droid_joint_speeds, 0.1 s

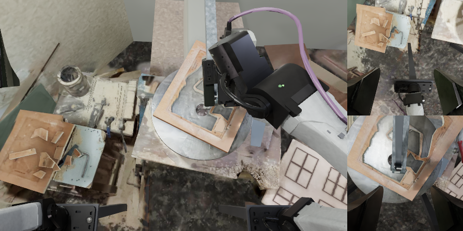R joints 37 86 77 -49 19 26, 304 -130 191, 58 3 -81, 9 -100 3, 76. L joints 10 85 109 -88 5 9, 269 349 319, 46 0 -89, 0 -100 0, 87. Camera 55 1 738, 32 0 -95, 1 -100 0

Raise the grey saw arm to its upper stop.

[-0.09, 0.28, -0.42, 0.73, -0.05, -0.06, 0.13, 0.00, 0.00, 0.00, 0.00, 0.00, 0.00, 0.00]
